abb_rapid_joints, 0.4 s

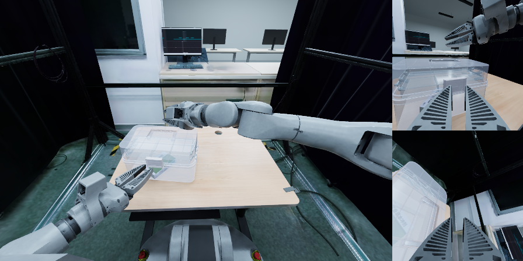R joints -6 -42 -77 -124 5 -41 11, 474 148 260, 66 66 -36, 51 -5 86, 25. L joints 132 56 -13 -125 -44 -22 -5, 280 202 139, 86 -49 -12, -49 -87 6, 28. Base. Camera -126 23 574, 84 0 -54, 0 -100 1
T_ROB_R: MoveAbsJ [-5.7,-42.4,-77.2,-124.2,5.3,-41.4,11.2], vmax, fine, tool0;
T_ROB_R: g_MoveTo 25.0;
T_ROB_L: MoveAbsJ [131.7,56.5,-12.5,-125.3,-44.3,-21.5,-5.0], vmax, fine, tool0;
T_ROB_L: g_MoveTo 28.3;
Set_base [0.0,0.0,0.0];

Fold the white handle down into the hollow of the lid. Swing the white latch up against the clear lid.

Stop;
